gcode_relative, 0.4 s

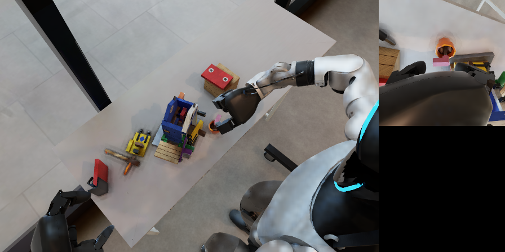R 280 -104 79, 37 17 -91, -30 95 6, 46, tips -22 58 131, -24 111 125, -51 43 53. L 295 280 221, -1 -77 -64, 99 -10 10, 65, tips 22 39 129, 20 110 127, 47 33 51. Camera 134 191 719, 28 -30 -91, -73 -68 0

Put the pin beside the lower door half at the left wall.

T1 G91 G1 X5.5 Y2.6 Z-14.5 A0.1 B0.1 C0.1 S34.7
T2 G91 G1 X0.0 Y0.0 Z0.0 A0.0 B0.0 C0.0 S70.9
